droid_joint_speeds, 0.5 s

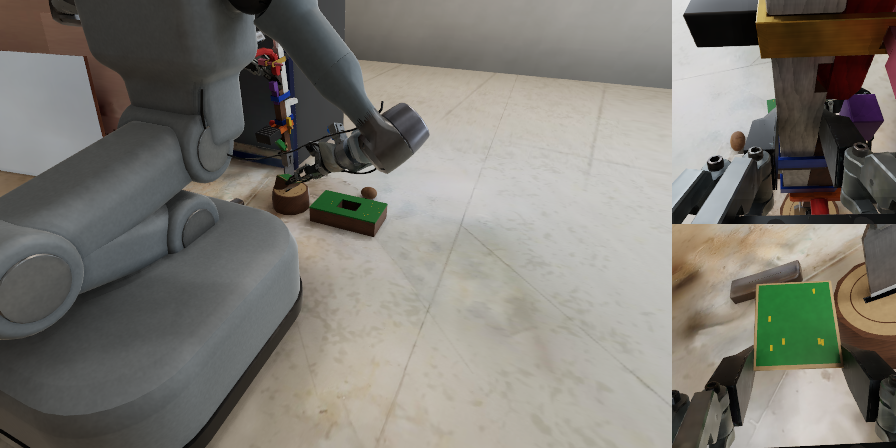R joints -63 45 -4 91 20 -14 -54, 299 -72 167, 2 80 -59, 92 -25 -30, 53. L joints -4 -30 51 -103 -46 7 51, 403 11 447, -5 -86 -51, -99 12 -11, 24. Camera -670 -640 755, 76 33 -56, 40 -92 0

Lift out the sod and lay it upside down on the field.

[0.00, 0.00, 0.00, 0.00, 0.00, 0.00, 0.00, 0.88, 0.03, 0.01, 0.02, 0.01, 0.02, -0.03, -0.02, 1.00]
